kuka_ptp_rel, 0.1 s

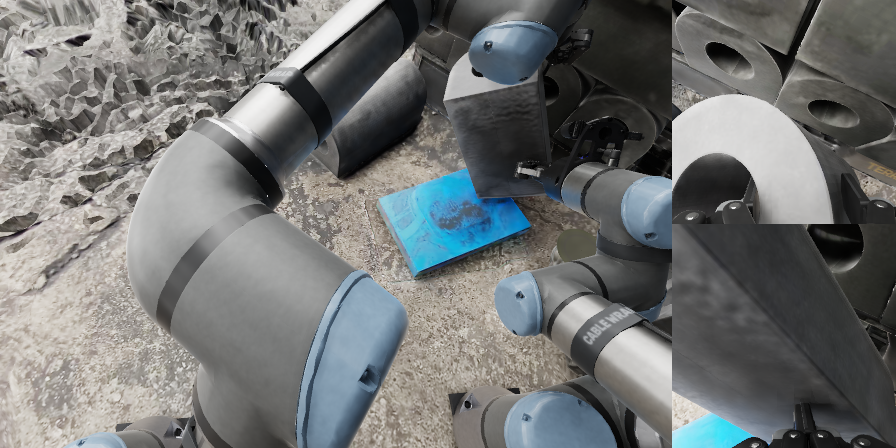R joints -80 -73 -149 -3 78 15, 450 -422 203, 72 -9 -69, -16 -99 -4, 1. L joints -131 -130 -46 -64 87 -20, 572 -386 335, 34 -36 -87, -41 -89 20, 58. Camera 67 11 755, 45 -7 -89, -8 -100 4

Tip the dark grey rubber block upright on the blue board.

R: PTP_REL {A1 -0.24, A2 0.01, A3 0.32, A4 -0.55, A5 0.28, A6 0.13}
R: GRIP(1.5)
L: PTP_REL {A1 0.06, A2 -0.85, A3 1.72, A4 -1.33, A5 -0.26, A6 0.38}
L: GRIP(18.3)
